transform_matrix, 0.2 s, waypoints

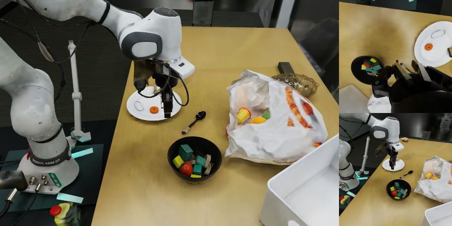R 399 51 118, 1 -2 -100, 3 100 -2, 51. Camera 322 -704 752, 9 76 -65, 99 -11 1
matrix: -1.000 0.029 0.011 0.399 0.029 0.999 -0.017 0.051 -0.012 -0.017 -1.000 0.118; gripper: 0.051

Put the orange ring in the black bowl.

matrix: -0.998 0.056 -0.002 0.371 0.056 0.998 0.000 0.137 0.002 0.000 -1.000 0.109
